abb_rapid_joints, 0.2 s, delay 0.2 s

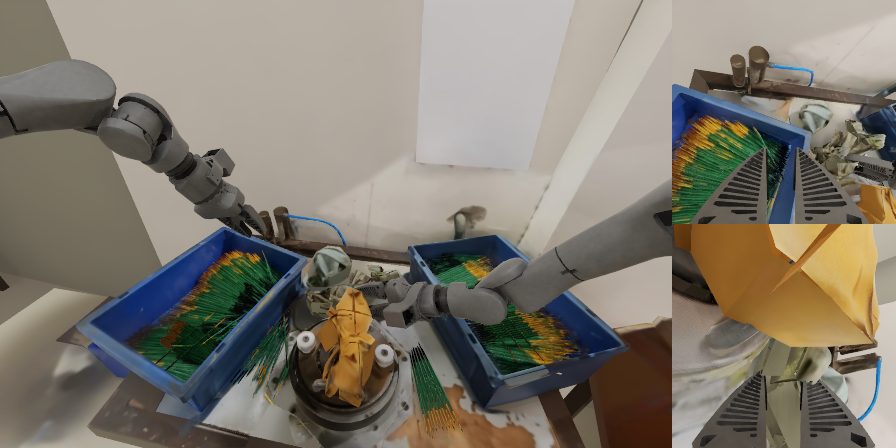R joints 27 -43 -153 -97 6 8 -26, 408 -39 58, 46 71 -53, 47 30 83, 47. L joints -31 71 98 -100 -133 55 29, 458 226 252, 41 -31 -85, -20 -95 25, 35. Base. Camera -116 26 636, 85 -1 -53, 0 -100 2
T_ROB_R: MoveAbsJ [26.6,-42.7,-153.2,-97.3,6.1,7.8,-26.0], vmax, fine, tool0;
T_ROB_R: g_MoveTo 47.4;
T_ROB_L: MoveAbsJ [-30.7,71.0,98.3,-99.5,-133.2,55.4,29.2], vmax, fine, tool0;
T_ROB_L: g_MoveTo 35.1;
Set_base [0.0,0.0,0.0];

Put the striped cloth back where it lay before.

T_ROB_R: MoveAbsJ [29.6,-45.3,-155.8,-100.5,4.8,7.8,-24.7], vmax, fine, tool0;
T_ROB_R: g_MoveTo 66.9;
T_ROB_L: g_MoveTo 36.0;
Set_base [-0.1,0.0,0.0];
